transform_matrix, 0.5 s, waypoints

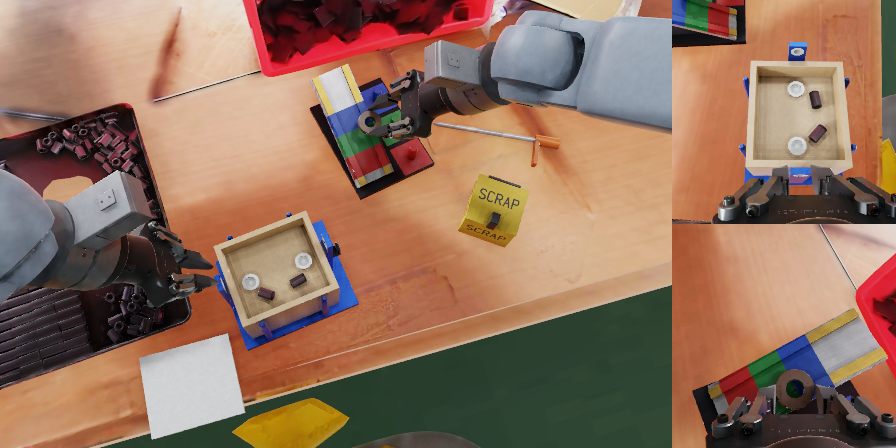R 630 -94 85, 36 48 -80, 93 -27 25, 35. L 434 181 159, 3 -41 -91, -99 -14 3, 21. Camera 210 80 837, 34 -9 -94, -27 -96 0
right matrix: 0.096 0.929 0.358 0.630 0.836 -0.270 0.478 -0.094 0.540 0.253 -0.803 0.085; gripper: 0.035
left matrix: 0.142 -0.990 0.026 0.434 -0.903 -0.140 -0.407 0.181 0.406 0.035 -0.913 0.159; gripper: 0.021

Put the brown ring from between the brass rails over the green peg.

right matrix: 0.381 0.908 0.176 0.651 0.820 -0.419 0.390 -0.144 0.427 -0.004 -0.904 0.067; gripper: 0.000
left matrix: 0.230 -0.972 0.041 0.415 -0.949 -0.234 -0.211 0.091 0.215 0.010 -0.977 0.130; gripper: 0.022
